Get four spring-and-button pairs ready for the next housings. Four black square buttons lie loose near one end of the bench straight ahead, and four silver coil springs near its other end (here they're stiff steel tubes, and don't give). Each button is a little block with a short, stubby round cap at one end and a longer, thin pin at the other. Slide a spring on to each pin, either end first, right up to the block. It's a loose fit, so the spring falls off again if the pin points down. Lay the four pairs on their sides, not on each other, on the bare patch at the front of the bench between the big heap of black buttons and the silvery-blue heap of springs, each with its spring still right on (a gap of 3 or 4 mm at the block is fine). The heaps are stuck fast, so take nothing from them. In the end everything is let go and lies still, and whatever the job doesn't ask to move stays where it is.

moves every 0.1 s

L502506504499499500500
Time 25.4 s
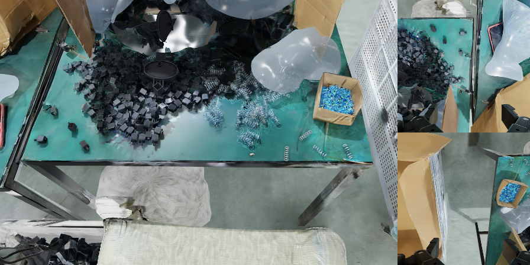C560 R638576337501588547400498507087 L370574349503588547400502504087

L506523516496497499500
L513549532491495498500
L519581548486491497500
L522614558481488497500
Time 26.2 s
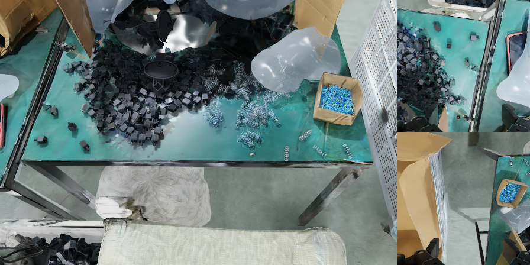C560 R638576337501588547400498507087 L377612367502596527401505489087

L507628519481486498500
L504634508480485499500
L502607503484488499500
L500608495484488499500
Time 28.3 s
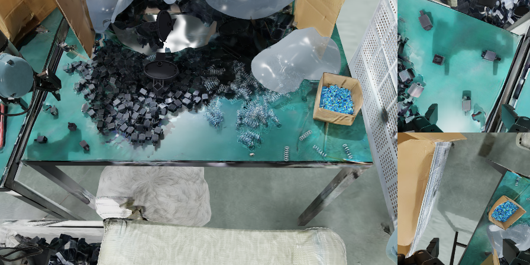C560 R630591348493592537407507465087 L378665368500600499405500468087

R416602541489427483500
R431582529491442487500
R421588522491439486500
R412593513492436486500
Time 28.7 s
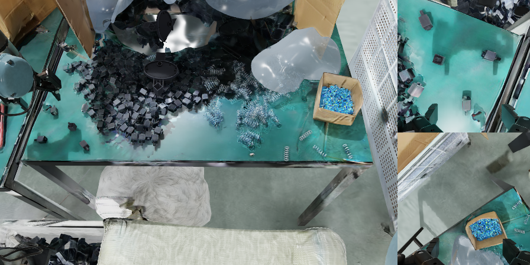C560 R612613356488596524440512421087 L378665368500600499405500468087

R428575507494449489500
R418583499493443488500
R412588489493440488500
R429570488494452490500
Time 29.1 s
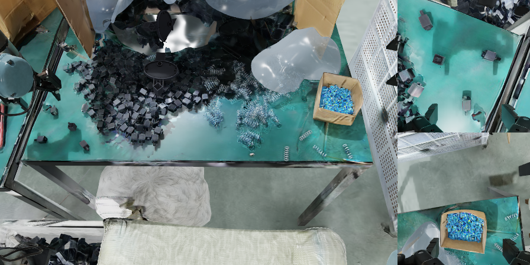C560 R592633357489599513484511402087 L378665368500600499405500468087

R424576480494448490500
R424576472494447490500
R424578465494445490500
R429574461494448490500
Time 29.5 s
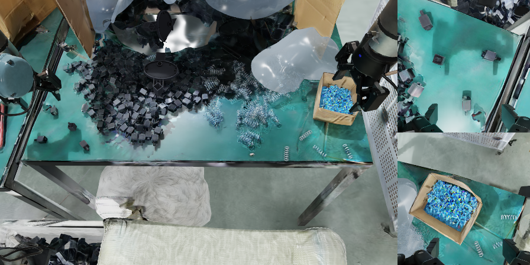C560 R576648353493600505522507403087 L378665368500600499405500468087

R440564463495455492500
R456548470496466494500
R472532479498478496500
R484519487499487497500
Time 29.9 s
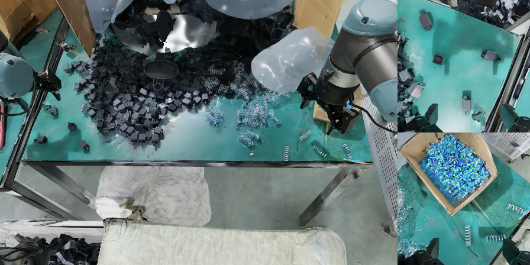C560 R562663345499600500556501417087 L378665368500600499405500468087

R492510493499493499500
R496505496500497499500
R499503498
R499502498
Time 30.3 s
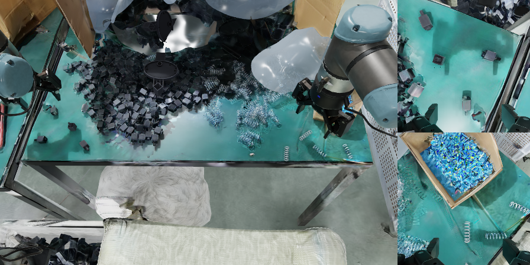C560 R561665344500600500559500419087 L378665368500600499405500468087

R500501499
hold
hold
hold
R499505500500500500460 L500505503500500500460
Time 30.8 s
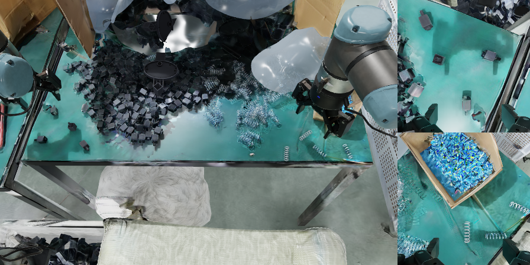C560 R561665343500600500559500420087 L378665368500600499405500468087

R498509500500500500460 L500509505500500500460
R498513501500500500460 L499512508500500500460
R497515501 L499514509
R498513501499501500460 L499512509500500500460
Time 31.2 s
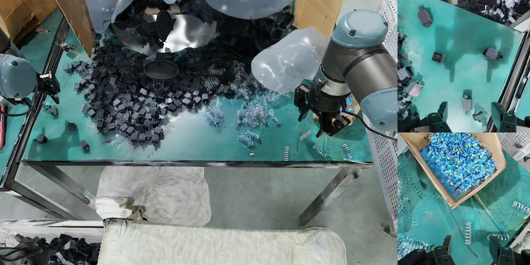C560 R560667344500600500559500420056 L378667369500600499405500468064

R498513501499501500468 L500512507500500500464
R499512500500501500477 L500512505501500500478
R499512500500500500477 L500512503501500500481
R499512500500500500491 L500512502500500500486
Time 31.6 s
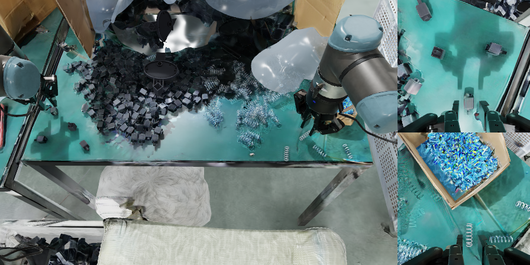C560 R560670344500600499559500419024 L378669371500600500405500468032

R500509499 L500510500
R500509499 L500509500
R500508499 L500509500
R500508500 L500509500
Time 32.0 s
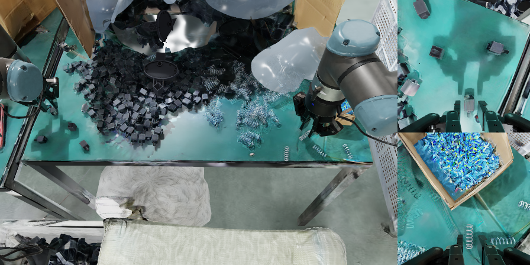C560 R560672344500600499559500419024 L378672371500600499405500468028

R500508500 L500508500
R500508500 L500508500
R500507500 L500507500
R500506500 L500507500
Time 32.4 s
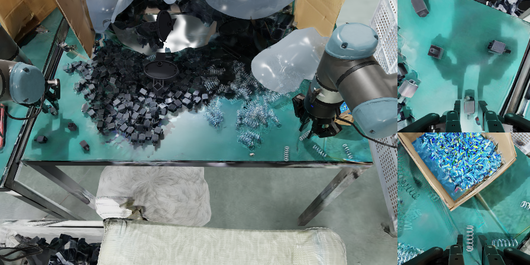C560 R560674344500600499559500419024 L378673371500600499405500468028

R500505500 L500506500
R500505500 L500506500
R500505499 L500505500
R500505499 L500505500
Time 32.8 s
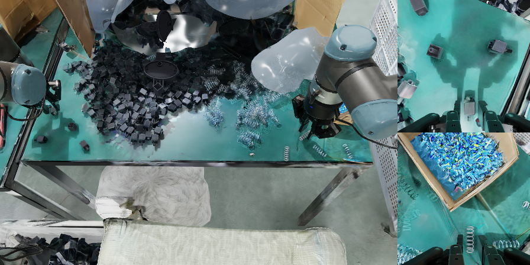C560 R560675344500600499559500419024 L378675371500600499405500468028

R500505499 L500505500
R500505500 L500505500
R500504500 L500505500
R500504500 L500505500
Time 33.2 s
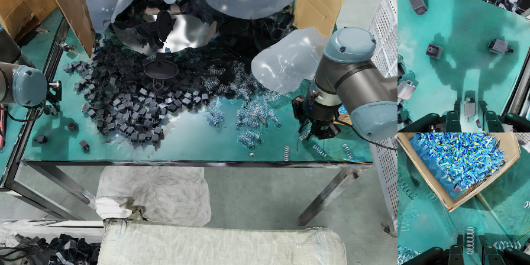C560 R560676344500600499559500419024 L378676371500600499405500468028

R500503500 L500504500
R500504500 L500505500
R500504499 L500505500
R500504499 L500505500
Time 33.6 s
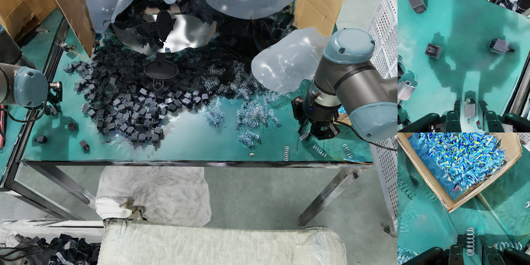C560 R560677344500600499559500419024 L378676371500600499405500468028

R500503499 L500504500
R500502500 L500503500
L500502500
hold
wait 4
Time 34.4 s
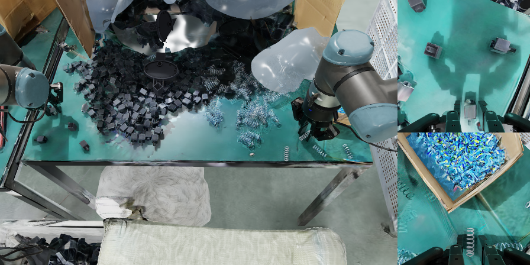C560 R560677344500600499559499419024 L378677371500600499405500468028

hold
R500500500500500500476 L500500500501500500472
R500500500500500500476 L500500500501500500472
R500500500500500500476 L500500500500500500472
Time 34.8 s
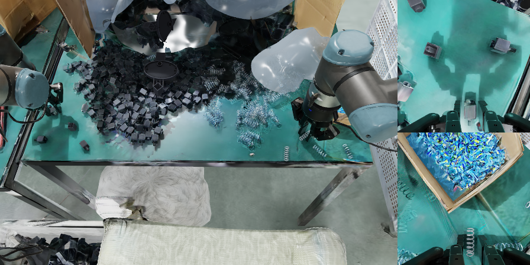C560 R560678344500600499559499419017 L378677371500600499405500468023

hold
R500500500500500500490 L500499500500500500482
R500500500500500500490 L500499500500500500484
R500494500500500500490 L500493501500500500484
R500488500 L500487501500500500484
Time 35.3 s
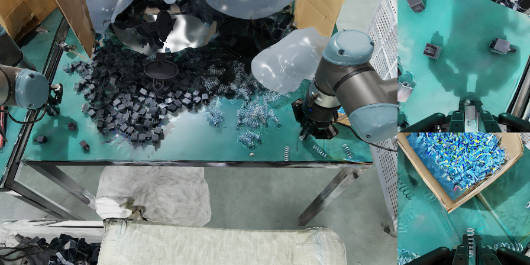C560 R560677344500600499559499419010 L378677371500600499405500468016

R500482500 L500481501
R500479501 L500479501
R499477501 L500478501
R499476501 L500477501
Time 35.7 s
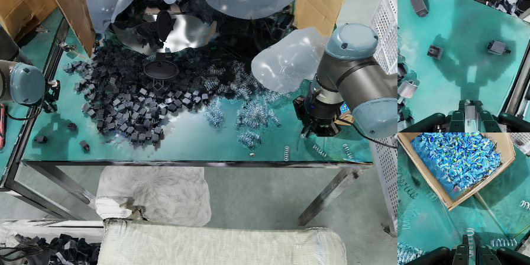C560 R560673343500600499559499419010 L378673371500600499405500468016

R499475501 L500477501
R499474501 L500476500
R500473501 L500476500
R500478501 L500481500
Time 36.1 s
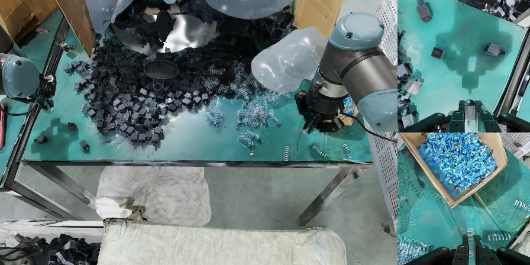C560 R560668343500600499559499419010 L378668371500600499405500468016

R500478501 L500480501
R500478501 L500479501
R500480502 L500481501
R500484502 L500485501
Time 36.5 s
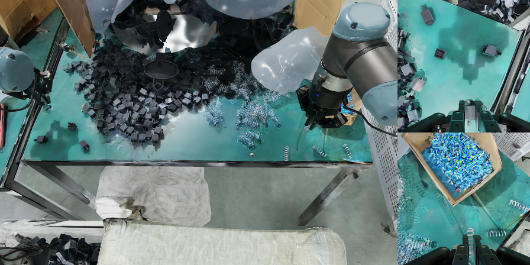C560 R560663343500600499559499419010 L378664371500600499405500468016

R500489502 L500490501
R500493501 L501494501
R500496501 L501496500
R500497501 L501497500
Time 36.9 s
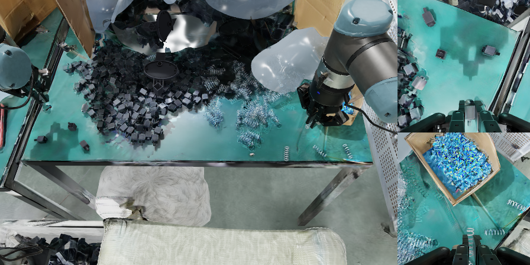C560 R560662343500600499559499419010 L378662371500600499405500468016

R500497501
R500498501
R500498501
R500498502
R500498502
R500498502
R500498502
R500498501
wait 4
L502501501500502500490
L505501501500505500490
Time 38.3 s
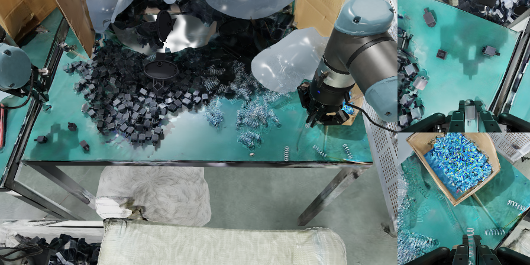C560 R560661344500600499559499419010 L378661371500600499405500469016

L509501501500510500490
L513502502500515500490
L518502502500519500490
L522502502500524500490
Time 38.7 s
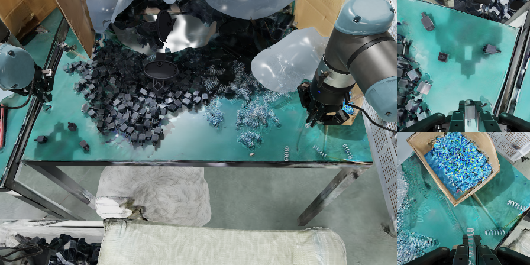C560 R560661344500600499559499419010 L381662371500600500402500479016

L526503502500528500490
L530503501500532500490
L533503501500535500490
L537504500500539500490
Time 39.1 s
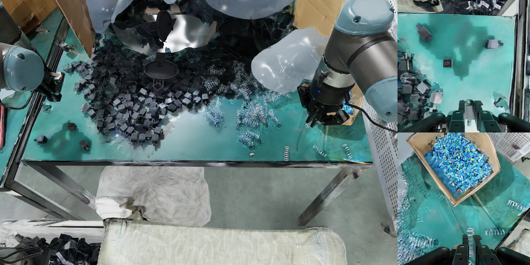C560 R560661344500600499559499419010 L388662372500600500400500504016

L540504500500542500490
L543504499500545500490
L545504498500547500490
L548504497500550500490
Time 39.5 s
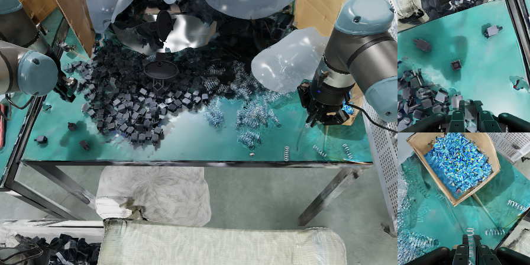C560 R560661344500600499559499419010 L398663372500600500408500540016

L550504495500552500490
L551505494500554500490
L553505492500556500490
L554505491500557500490
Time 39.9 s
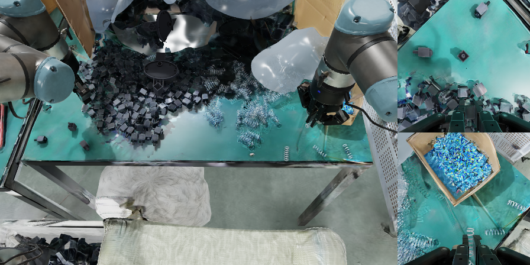C560 R560661344500600499559499419010 L410664370500600500434500575016

L555505489500558500490
L555505487500559501490
L555505485500559501490
L555505484500559501490
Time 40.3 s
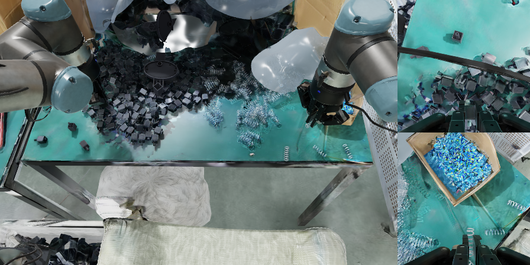C560 R560661344500600499559499419010 L422664368500600500472500596016

L555506482500559500490
L554506481500559500490
L554506480500559500490
L553505478500558500490
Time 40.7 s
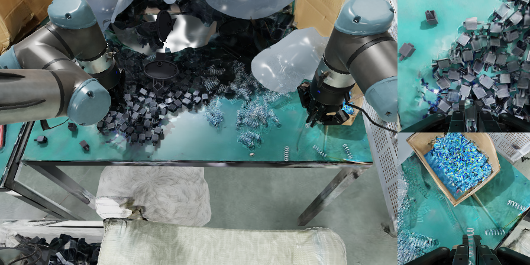C560 R560661344500600499559499419010 L437666363500600500526500596016

L551505477500557500490
L549505476500555501490
L547505476500553501490
L545505476500551501490
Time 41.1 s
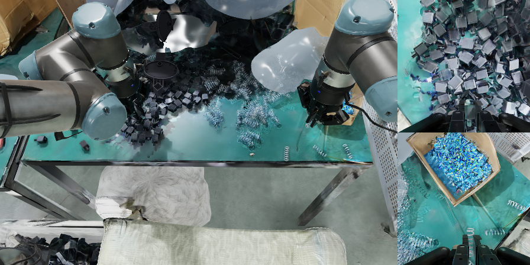C560 R560661344500600499559499419010 L447666358500600500563500578016

L542505476500549500490
L540505476500547500490
L537505476500544500490
L534504477500541500490
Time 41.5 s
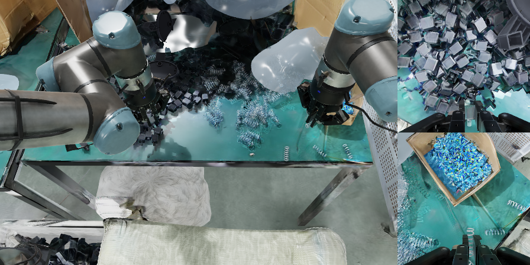C560 R560661344500600499559499419010 L458667352500600501590500543016

L531504478500538500490
L528504480500534501490
L525503482500531501490
L521503484500526501490
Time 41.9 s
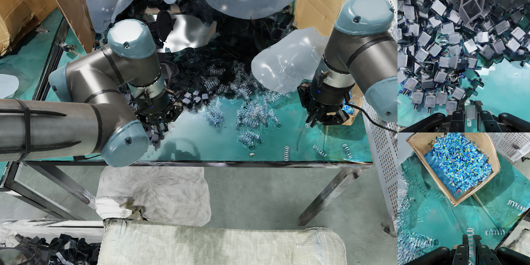C560 R560661344500600499559499419010 L465668347500600501598500518016

L517503487500522501490
L513503489499517500490
L509502492499512500490
L505502495499508500490
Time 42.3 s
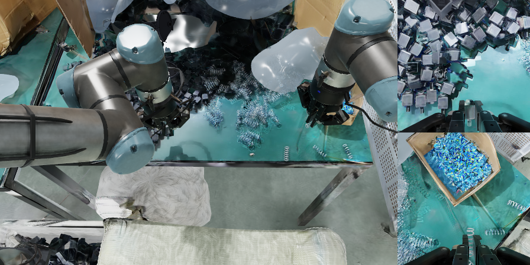C560 R560661344500600499559499419010 L469668344500600501600500499016

L503501497500505500490
L501501498
hold
hold
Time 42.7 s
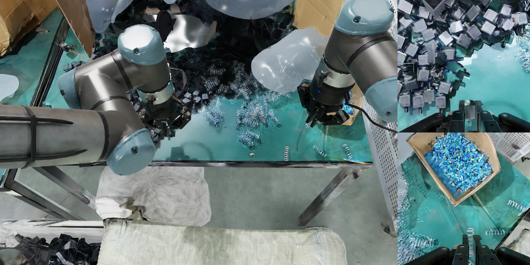C560 R560661344500600499559499419010 L470668344500600501600500496016

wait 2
L499506500
L500510500
L500516500
L500521500
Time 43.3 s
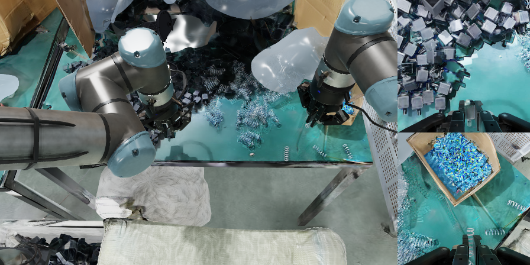C560 R560661344500600499559499419010 L469670344500600501600500496016

L500521500
L500520500
L499516500
L499513500
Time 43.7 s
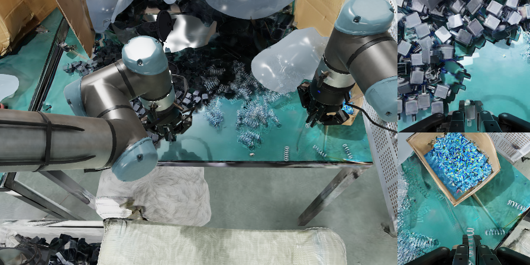C560 R560661344500600499559499419010 L470675344500600501600500496016

L499509500
L500506500
L500504500499500501514
L500502500499500501512
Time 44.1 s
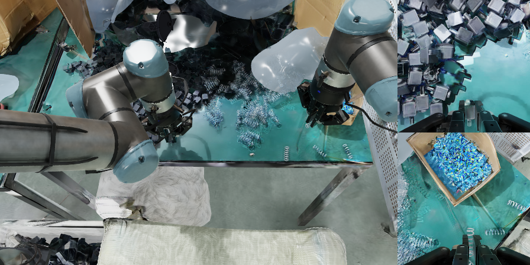C560 R560661344500600499559499419010 L469676344500600501600500496016

L500501500499500500512
L500501500500499500512
L500501500500499500510
hold
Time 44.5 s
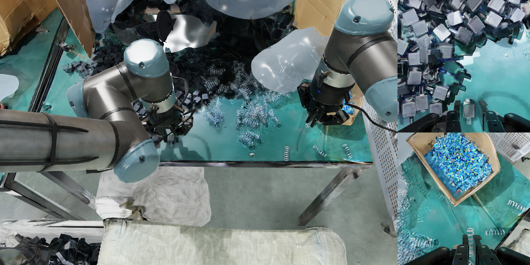C560 R560661344500600499559499419010 L470676343500600500600500496028

hold
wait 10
L500493500
L500487500
L500481500
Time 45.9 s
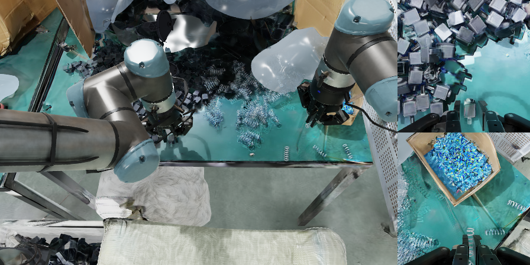C560 R560661344500600499559499419010 L469676343499600500600501497028

L500479500
L500477500
L500476500
L500475500
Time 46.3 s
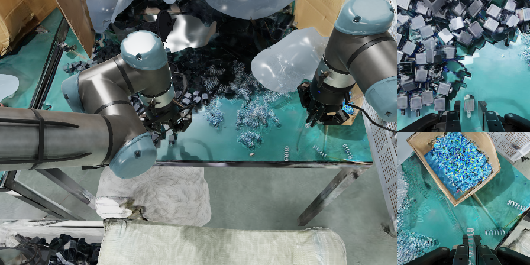C560 R560661344500600499559499419010 L469671343499600500600501497028

L500475500
L500480500
L500480500
L500479500
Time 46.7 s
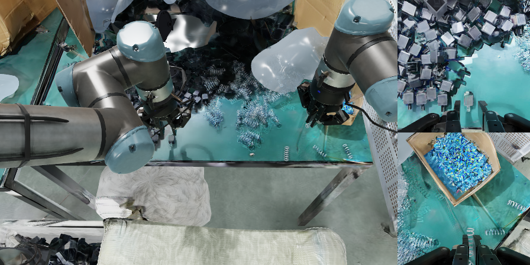C560 R560661344500600499559499419010 L469666343499600500600501497028

L501481500
L501485500
L501490500
L500494500
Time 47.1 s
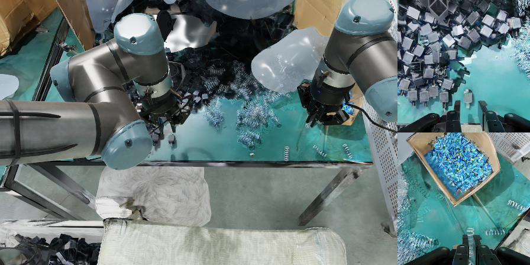C560 R560661344500600499559499419010 L469662343499600500600501497028

L500496500
L500498500
hold
L481501504500494500500
L433505511500477500500
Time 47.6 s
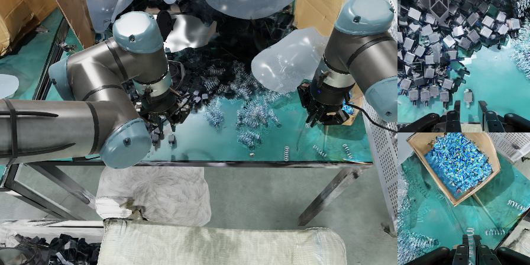C560 R560661344500600499559499419010 L468661344499600500600501498028

L372512512500456500500
L381511510500459500500
L346517499500446500500
L383514494500459500500
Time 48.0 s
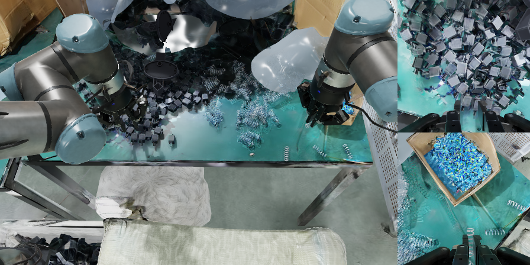C560 R560661344500600499559499419010 L439664346499600500595501532028

L371518482500454500500
L389517478500459500500
L417514480500469500500
L445510485500479500500
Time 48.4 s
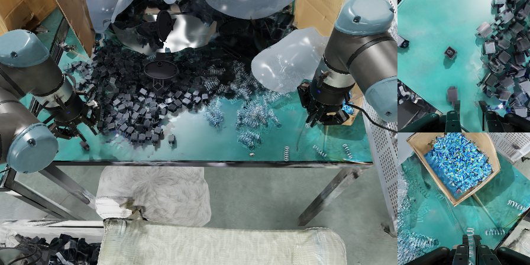C560 R560661344500600499559499419010 L413668342499600500579501561028

L470506491500488500500
L485503495500494500500
L493502498
L497501499
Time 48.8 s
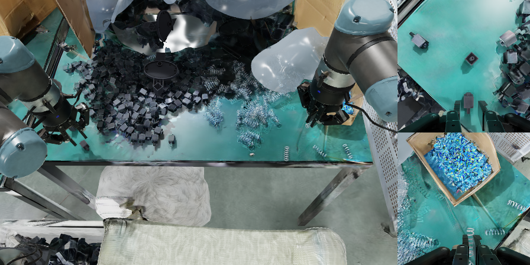C560 R560661344500600499559499419010 L408668341499600500574501567028

L498501499
hold
R491500503500497500490
R467498509500489500490
R430498515500478500490
R385499518500465500490
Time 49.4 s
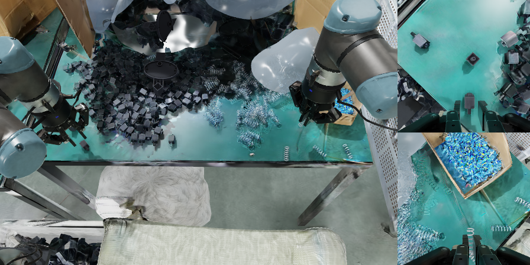C560 R553661345500600499565499424010 L407669341499600500574501567028

R398500514500469500490
R366504505500461500490
R397504500500471500490
R367509486500463500490
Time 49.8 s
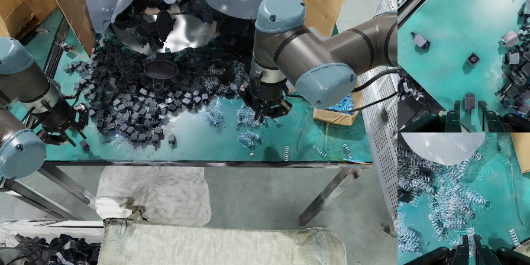C560 R525661348500600499584499446010 L407669341499600500574501567028

R397508486500472500490
R371513470500465500490
R401511474500473500490
R384516459500469500490
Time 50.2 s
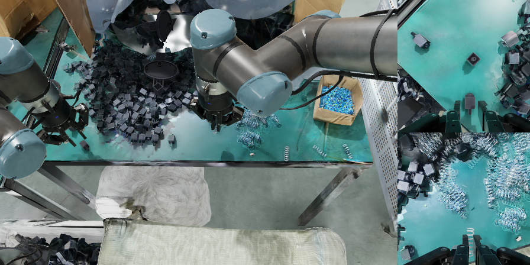C560 R501663344501600499594499467010 L407669341499600500574501567028

R385518450500469500490
R409515458500475501490
R426513462500480501490
R453509474500487501490
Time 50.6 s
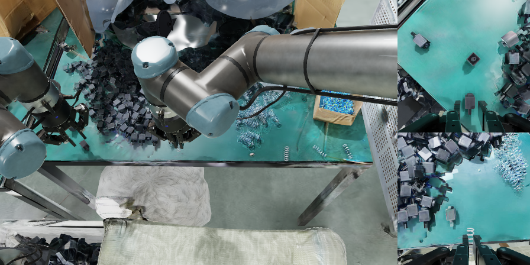C560 R475667333500600499600499491010 L407669341499600500574501567028

R471505484500492500490
R484503491500496500490
R492501496
R496501498
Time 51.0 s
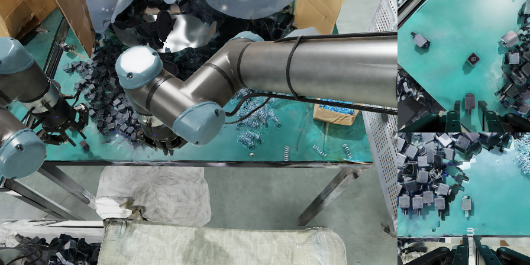C560 R470668330500600499600500496010 L407669341499600500574501567028

R498500500
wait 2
R498504500
R498508499
R497511498
R497512498
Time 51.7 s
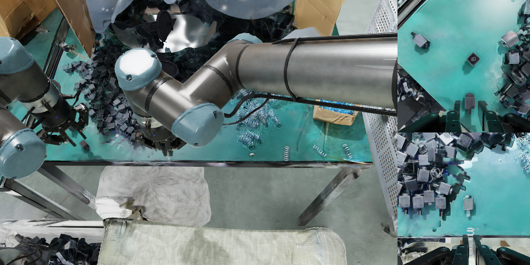C560 R469669330500600499600500496010 L407669341499600500574501567028

R498510498
R499511498
R500511498
R501511499
